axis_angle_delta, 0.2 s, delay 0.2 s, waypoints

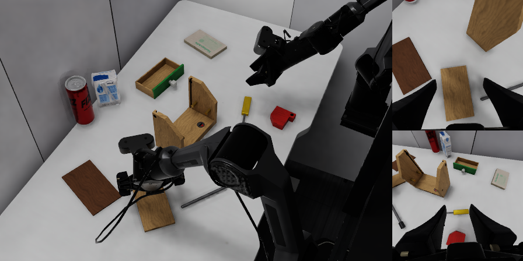R 281 -154 152, 68 16 -71, 22 -97 -1, 45. L 382 211 58, 25 -37 -90, -77 -63 4, 99. Camera -14 731 1023, 30 -57 -77, -89 -46 0

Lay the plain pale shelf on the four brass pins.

right position: 0.0 0.0 0.0; rotation: -0.94 0.13 -0.32 0.7; gripper: 4.6
left position: -0.2 1.1 -0.1; rotation: 0.50 -0.13 0.86 4.0; gripper: 10.0
